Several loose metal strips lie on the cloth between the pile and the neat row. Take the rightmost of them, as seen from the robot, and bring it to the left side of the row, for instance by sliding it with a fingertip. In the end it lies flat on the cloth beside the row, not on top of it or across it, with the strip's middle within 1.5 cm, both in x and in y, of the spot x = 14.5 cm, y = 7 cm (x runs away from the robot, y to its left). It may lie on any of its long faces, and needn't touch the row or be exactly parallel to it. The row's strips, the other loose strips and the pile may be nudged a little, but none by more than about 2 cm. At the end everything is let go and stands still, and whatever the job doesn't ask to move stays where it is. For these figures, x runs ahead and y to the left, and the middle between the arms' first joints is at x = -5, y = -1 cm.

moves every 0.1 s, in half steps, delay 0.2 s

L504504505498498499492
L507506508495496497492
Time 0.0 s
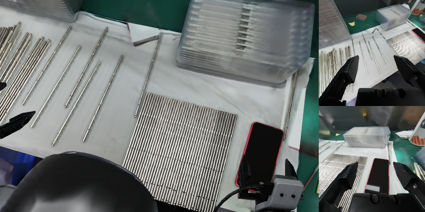C572 R556656271509533594599504490080e522638191 L435635296556557560575496434080e415633237

L516514520492488494489
L525520528488484493493
L539532538483478491490e502508549
L545540545478476490493
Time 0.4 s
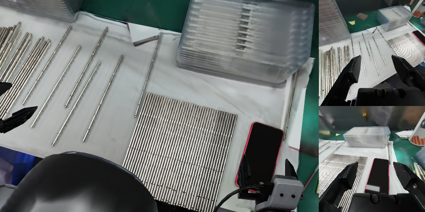C572 R556656271509533594599504490080e522638191 L438637299556557561578490438067e415633240

L568550544473478487490
L583550546474478483493
L599552552476478484490
L603558552476480489492
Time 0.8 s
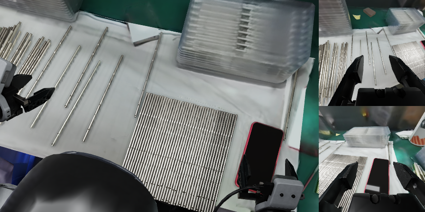C572 R556656271509533594599504490080e522638191 L445645309546562564588481456054e416634249

L605562552480482496489e535512554
L610562553484484501493e551516558
L610558553489488505490
L606554554493490511493
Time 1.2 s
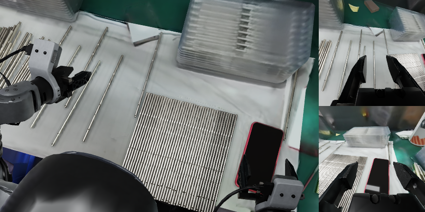C572 R556656271509533594599504490080e522638191 L464655319542567561591471469041e425639261

L595552546496494514490
L590546542498496515493
L576534536501500516500
L568526532502502514500
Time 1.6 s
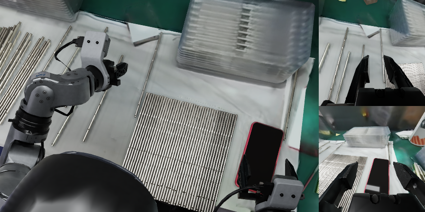C572 R556656271509533594599504490080e522638191 L482664327535572559593475474029e438641270

L549514523503504510500
L537504518504502505500
L521494513505502503500
L517486509506502500500
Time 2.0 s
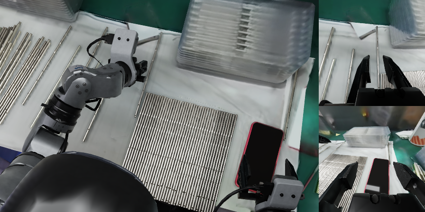C572 R556656271509533594599504490080e522638191 L490670330530576558595482474029e446641274

L513482509506502498500
L513480509505502496500
L513478509507502496500
L515478508507504496500
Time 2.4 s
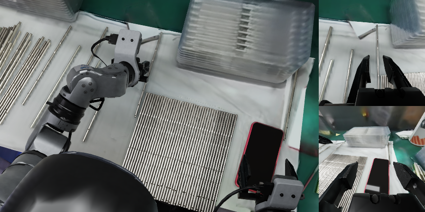C572 R556656271509533594599504490080e522638191 L490671331529577557595483474029e447640275

L512482507505502496500
L507490504
L502494501
hold
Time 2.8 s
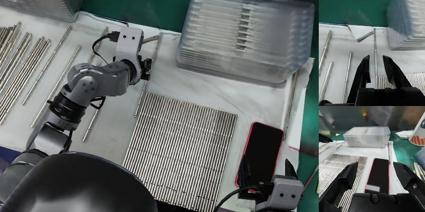C572 R556656271509533594599504490080e522638191 L492669331531575559595482473029e448640275

hold
hold
hold
L502508499497500503500
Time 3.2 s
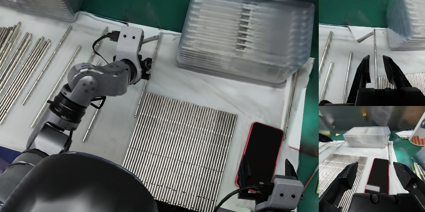C572 R556656271509533594599504490080e522638191 L492668332531574559595482473029e448640275

L505516496495502504500
L506536492488502508494
L509552489484502511494
L510560491484500511493
L506562492488500510500
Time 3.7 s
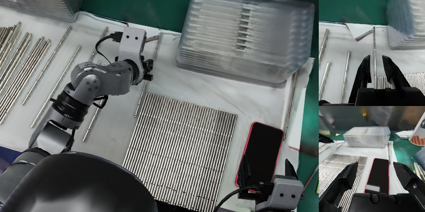C572 R556656271509533594599504490080e522638191 L494672331529578555595483473024e450639276

L501550496493500506500
L498536499
L498518501501500502485
L499510498501500502485
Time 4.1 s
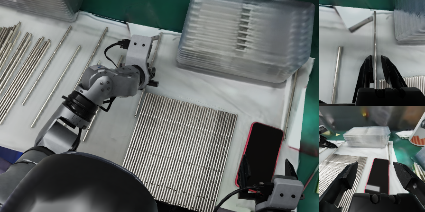C572 R556656271509533594599504490080e522638191 L495680330527582551595485474020e452639276

L499508496499500502495
L499508496
L497508497
L497508497
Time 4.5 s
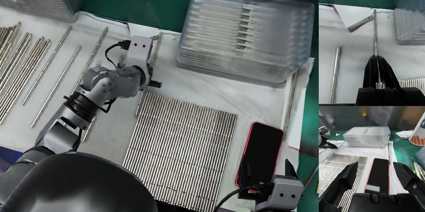C572 R556656271509533594599504490080e522638191 L495681330526582551595486474005e452639276

L496494495499500502506
L496482495
L499470496
L504462501
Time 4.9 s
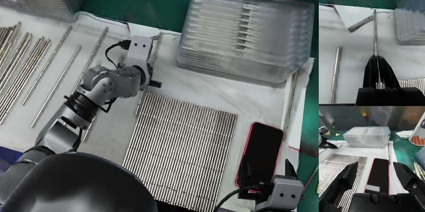C572 R556656271509533594599504490080e522638191 L494681330524583551596488474005e452639277

L505470503
L505482503
L504490501
L505490503
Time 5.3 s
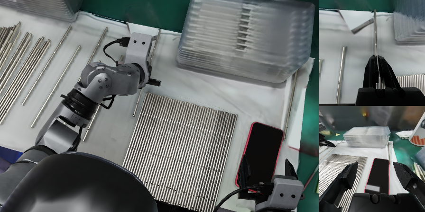C572 R556656271509533594599504490080e522638191 L494677329524583551596488474005e452639277

L505492503
L505494503
L503494503
L502494501
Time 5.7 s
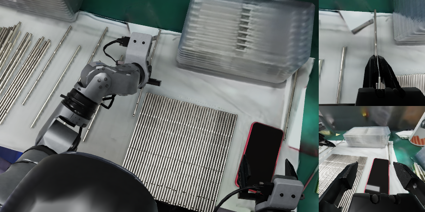C572 R556656271509533594599504490080e522638191 L494677329524583551596488474005e452639277

L502496501
hold
hold
hold
